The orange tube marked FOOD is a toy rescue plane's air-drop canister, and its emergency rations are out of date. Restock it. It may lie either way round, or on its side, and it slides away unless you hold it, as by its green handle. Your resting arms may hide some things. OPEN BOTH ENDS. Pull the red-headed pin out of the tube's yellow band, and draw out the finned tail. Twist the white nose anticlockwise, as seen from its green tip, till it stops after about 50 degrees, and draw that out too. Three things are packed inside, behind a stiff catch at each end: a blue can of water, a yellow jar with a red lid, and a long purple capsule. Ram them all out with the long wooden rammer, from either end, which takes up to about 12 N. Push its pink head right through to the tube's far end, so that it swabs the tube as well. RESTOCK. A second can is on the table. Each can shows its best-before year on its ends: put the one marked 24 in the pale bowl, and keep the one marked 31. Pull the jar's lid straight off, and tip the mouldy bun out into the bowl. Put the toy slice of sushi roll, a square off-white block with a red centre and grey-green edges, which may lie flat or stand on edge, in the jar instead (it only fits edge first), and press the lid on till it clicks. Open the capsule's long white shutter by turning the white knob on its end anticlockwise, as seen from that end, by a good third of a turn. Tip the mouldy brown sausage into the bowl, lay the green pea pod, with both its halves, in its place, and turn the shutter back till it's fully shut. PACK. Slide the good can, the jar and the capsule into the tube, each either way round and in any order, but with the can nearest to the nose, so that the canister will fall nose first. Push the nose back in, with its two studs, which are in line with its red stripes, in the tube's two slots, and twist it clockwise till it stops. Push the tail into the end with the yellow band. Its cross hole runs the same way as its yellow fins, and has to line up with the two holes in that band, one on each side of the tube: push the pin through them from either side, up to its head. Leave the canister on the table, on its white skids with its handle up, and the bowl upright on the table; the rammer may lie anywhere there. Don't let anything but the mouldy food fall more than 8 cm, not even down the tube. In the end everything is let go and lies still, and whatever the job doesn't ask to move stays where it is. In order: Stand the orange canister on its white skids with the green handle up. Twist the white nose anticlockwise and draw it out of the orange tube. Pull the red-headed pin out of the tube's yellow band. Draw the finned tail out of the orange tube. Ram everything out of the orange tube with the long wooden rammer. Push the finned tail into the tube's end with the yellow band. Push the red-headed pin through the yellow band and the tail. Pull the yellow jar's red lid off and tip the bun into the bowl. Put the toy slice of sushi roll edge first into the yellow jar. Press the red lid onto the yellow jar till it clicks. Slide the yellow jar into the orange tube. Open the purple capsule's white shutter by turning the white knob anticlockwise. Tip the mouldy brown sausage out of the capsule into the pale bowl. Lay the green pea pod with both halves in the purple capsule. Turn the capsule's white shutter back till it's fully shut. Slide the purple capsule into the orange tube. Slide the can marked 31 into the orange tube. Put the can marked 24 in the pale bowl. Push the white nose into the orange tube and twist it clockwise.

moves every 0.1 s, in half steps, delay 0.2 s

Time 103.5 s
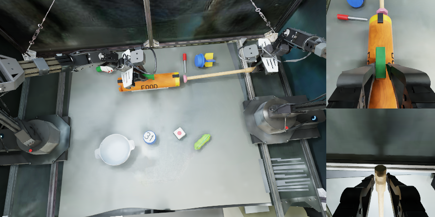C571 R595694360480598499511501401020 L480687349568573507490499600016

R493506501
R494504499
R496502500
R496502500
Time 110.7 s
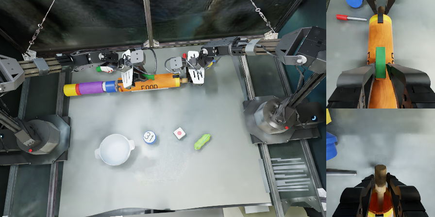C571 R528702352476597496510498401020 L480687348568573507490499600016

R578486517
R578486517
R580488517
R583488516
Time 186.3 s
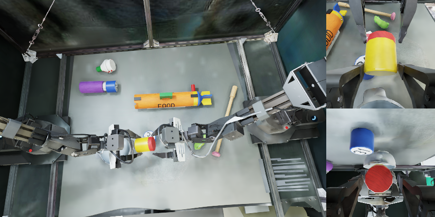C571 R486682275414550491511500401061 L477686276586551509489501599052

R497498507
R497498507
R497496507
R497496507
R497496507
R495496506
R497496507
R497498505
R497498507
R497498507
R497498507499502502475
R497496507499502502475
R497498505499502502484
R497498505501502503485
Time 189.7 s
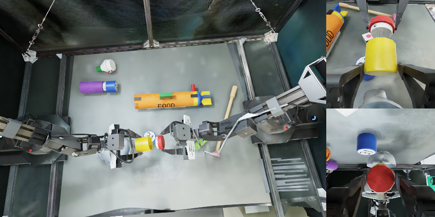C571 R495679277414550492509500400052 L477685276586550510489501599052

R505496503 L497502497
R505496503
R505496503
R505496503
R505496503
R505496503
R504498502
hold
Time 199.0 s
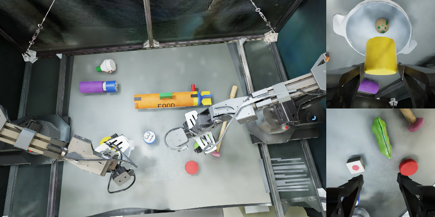C571 R524687281474594478544491411061 L445682278476591534580500559052

R505518551488496525500
R505520542488498521500
R504520535489498519500
R502522529489498519500
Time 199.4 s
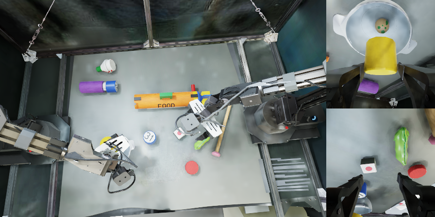C571 R525689290460586469554494416061 L445682278476591534580500559052

R501524527487496518500
R498528519486496516500
R498528514488500512500
R498526508488502508500
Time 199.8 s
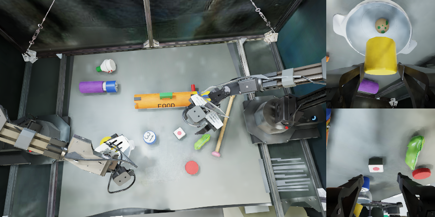C571 R523691295450578462560499420061 L445682278476591534580500559052

R500524504491502505500
R499524502492502503500
R497522501494500504500
R501522498493500501500
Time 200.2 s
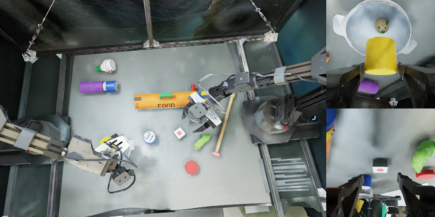C571 R521694296445572458561501421061 L445682278476591534580500559052

R502522496494502499500
R505518498495504497500
R505514498495502496500
R509512500
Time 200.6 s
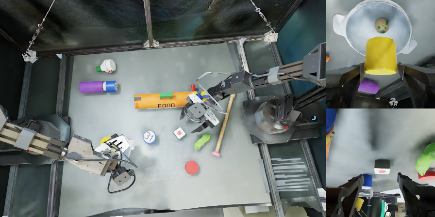C571 R520695296443570457562502421061 L445682278476591534580500559052

R510512498
R507510499
R507510499
R507510499
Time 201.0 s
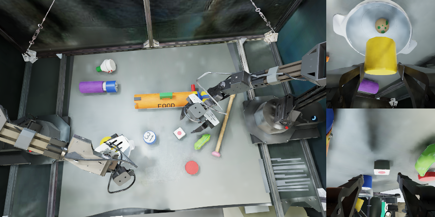C571 R520696296444570457562501421061 L445682278476591534580500559052

R507510499
R507510499
R507510499
R507510499
R507510499
R507510499
R506506501
R504504500
R502502501
R503502499
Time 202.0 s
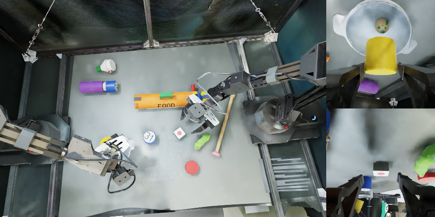C571 R520696296444570456562500421061 L445682278476591534580500559052

R503502499
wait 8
R495508497500502500495
R488514492500502500495
R482520487
R480522482
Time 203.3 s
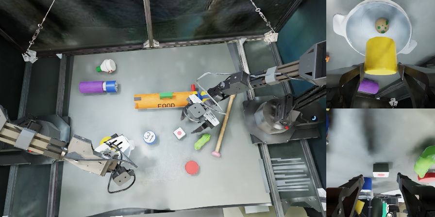C571 R520698296444571457560498420057 L445682278476591534580500559052

R477518483
R475510486
R476506489
R480506491
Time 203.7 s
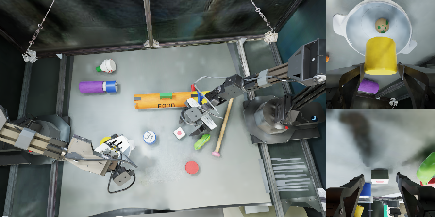C571 R518703293445571457560498420057 L445682278476591534580500559052

R480506491
R480504491
R482502492
R484500492
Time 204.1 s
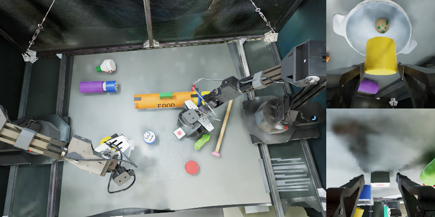C571 R517705292445571457560498420057 L445682278476591534580500559052

R487498494
R489496495
R491496496
R491496496503496503500
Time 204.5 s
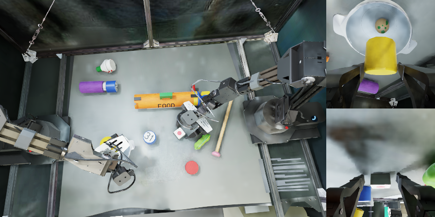C571 R516705291444571457559497420057 L445682278476591534580500559052

R491496496
R491496496503496503500
R493496497
R493496497
R493496497
R493496497
R493496497
R493496497
R493496497
R495496497
R495496497
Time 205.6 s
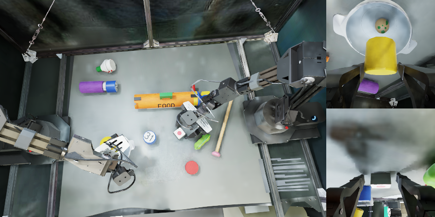C571 R515705291444571457560498420057 L445682278476591534580500559052

R496496500
hold
hold
hold
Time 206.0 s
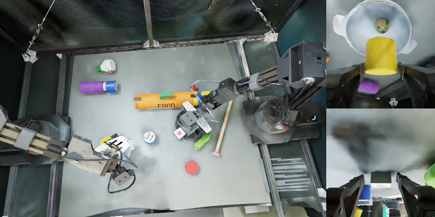C571 R515705291444571457561499421057 L445682278476591534580500559052

R498498499500500500463
R498498499500500500463
R500498500500500500477
R500498500500500500485
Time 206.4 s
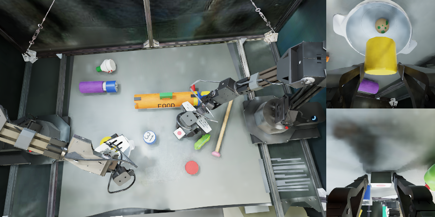C571 R515705291444571457561500421037 L445682278476591534580500559052

R500500500500502500484
R500498500500502500485
hold
hold
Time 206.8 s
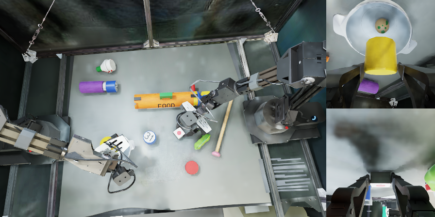C571 R514705291444571457561500421037 L445682278476591534580500559052

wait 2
R501494498 L500498500498500499490
R501490498 L499496502496500498490
R503474499 L498490504488500492490
R503458497498500499490 L497484507482500487490
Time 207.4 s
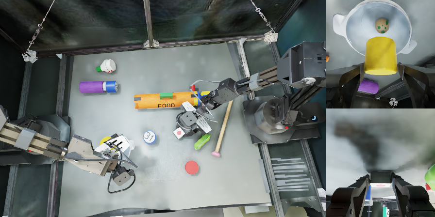C571 R514704291444571457561500421037 L445682277475591534580500559052

R512442499499500497490 L493478510476498480490
R522434501503500495490 L493476510472496476490
R530432503506502492490 L498476508472494469490
R537436506509504491490 L503480508474492466490
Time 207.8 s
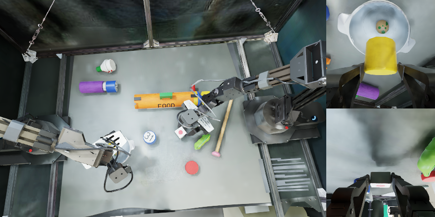C571 R517696290446572457559496419037 L445679278485597521580499559052

R542440504510504489490 L506486505479488464490
R545444503510504487490 L511490505482486463490
R550444501510504483490 L516494503483484461490
R548440500511506481490 L519496502484480459490
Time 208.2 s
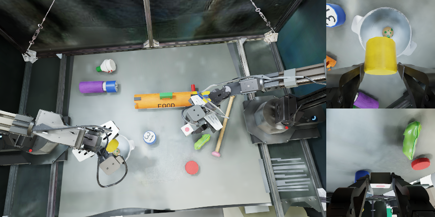C571 R524685291450578462554494416037 L446675280506599508576490565052

R545434499513508477490 L522498501483480461490
R545432499514510474490 L523500502483482461490
R529452500512504484490 L516500503488486474490
R522452499514508480490 L519502502487484476490
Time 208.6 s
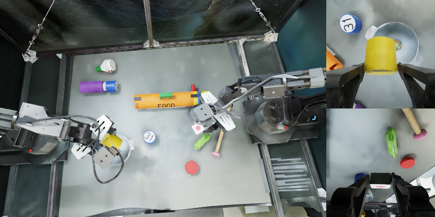C571 R534674290462587469547489412037 L450674280530595500565480574052

R522444499514516474490 L524504500485482471490
R518438491517518468490 L535504501481480465490
R510442489518518466490 L539504501480478462490
R492458485517518464490 L545506499480478462490
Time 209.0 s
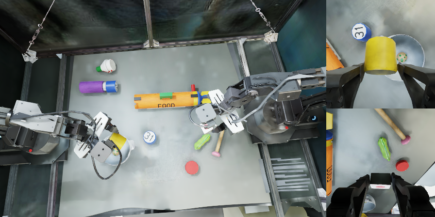C571 R539665289475594479537490408037 L454674280546589496553476581052

R475466482517520464490 L547508500479478464490
R454484476517520464490 L551512499478478466490
R437496473516518466490 L555518499478476466490
R427510473514516469490 L557518500478476468490
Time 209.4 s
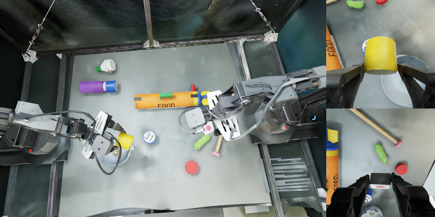C571 R537659285496599491523492403037 L463674279566575493537476590052

R421518475513516473490 L556520497479480468490
R438518482508510482490 L543516498486486478490
R438524487507508485490 L548518496485484475490
R433532487506508487490 L558522494482482472490
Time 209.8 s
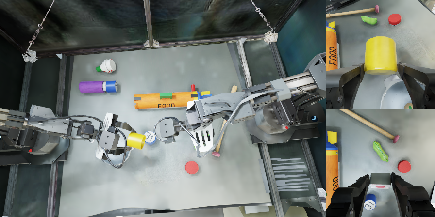C571 R526662281513599498513496401037 L473676280579561494521482596052

R451524491503506493490 L542516495488486479490
R463518494 L542516495489486477490
R466516497502502501490 L554518497487484470490
R470512497 L564516495486482463490
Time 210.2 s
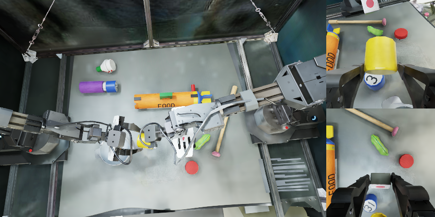C571 R518668279520598500509498400037 L482680279588547498508489599052

R478506499 L562510496488484464490
R484500501 L550502497491488472490
R488496501 L540502499492490474490
R490496502 L534500498494492475490
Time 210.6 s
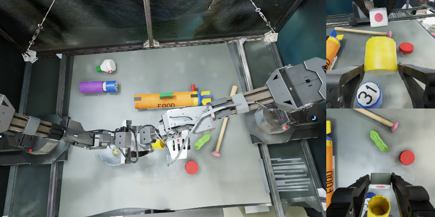C571 R515670278521598500509498400037 L491682279595532504498495600052

R490496502 L528500497495492478490
R490496502 L523498498498494481490
R490496502 L517498497498496486490
R490496502 L514498498497496488490
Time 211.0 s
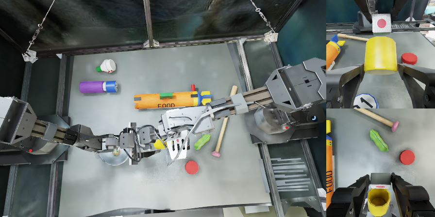C571 R515670278521598500509498400037 L496683279598520507493498600052

R490494502 L516498499498496486490
R492496503 L516498499499494484490
R495498502 L511496496499496488490
R497498503 L508494497498498490490
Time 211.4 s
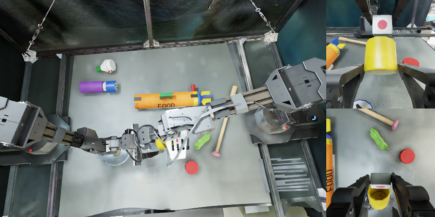C571 R515669278520598500509499400037 L499684279599513510490500599052

L505496498499498493490
L504496500
L503494499
L501494498
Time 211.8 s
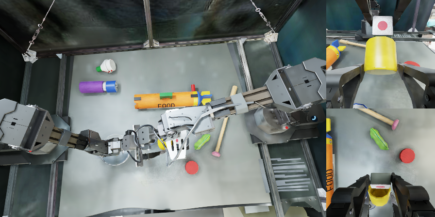C571 R514669278520598500509499400037 L500684278599510511489501599052

L498494499
L498494499
L498496499
L498496499
L498496499
L498496499
L498496499
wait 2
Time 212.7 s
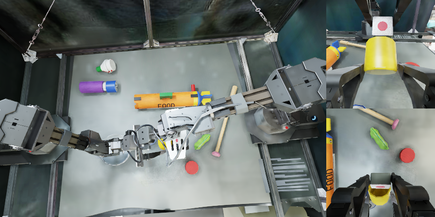C571 R514669278519598500509499400037 L500684279599509511489501599052

hold
hold
R497504501501500498490
R497508503501500494490
R492512503501500494490
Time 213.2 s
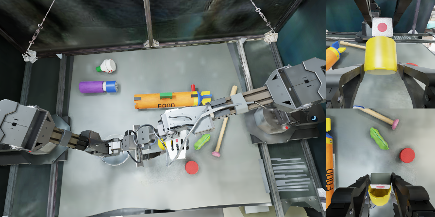C571 R514669278519598501509499400037 L500683278599509511489501599052

R488512503
R487512500
R489510499
R489502499
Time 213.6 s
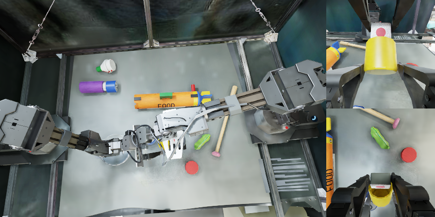C571 R512671279522597501508499400037 L500683278599509511489501599052

R490496498
R491492500
R491488500
R491490500
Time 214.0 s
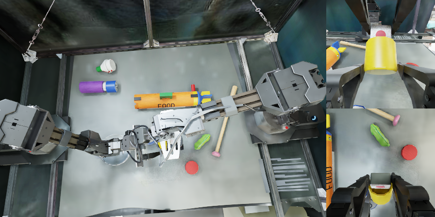C571 R511671279522598501508499400037 L500683278599509511489501599052

R493492501
R494494499
R496492500
R496494500
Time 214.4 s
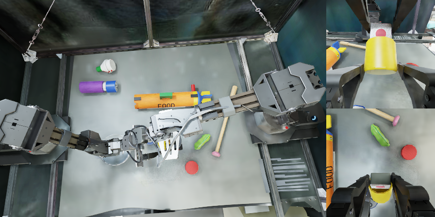C571 R510671279524597502508500400037 L500683278599509511488501599052

R496492500
R496494500
R496494500
R496492500
R496494500
R496492500
R496494500
R496494500
R496494500
R496494500
R496494500
R497496501499498506490
R498498499499498513490
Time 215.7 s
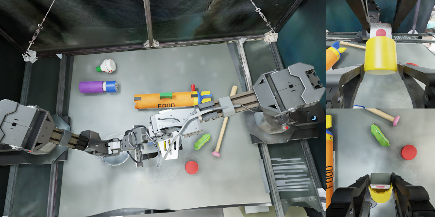C571 R510671279523597501509499400037 L500683278599509511489501599052

R500498500497500516490
R504498502499500517490
R506498501499500517490
R506498501499500517490
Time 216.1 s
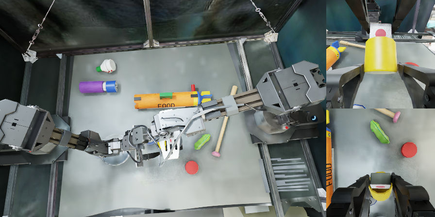C571 R510671278517599500509498400037 L500684278599509511489501599052

R506498501499500517490
R506500501500500515490
R508500502500500515490
R506502501500500513490
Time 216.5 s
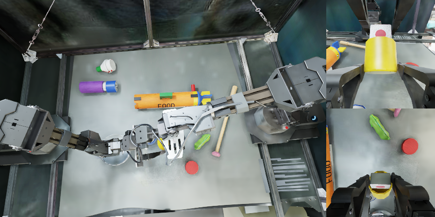C571 R510672278508600499509498400037 L500683278599509511489501599052

R506504501501500512490
R502506501501500507490
R499510502
R498512499
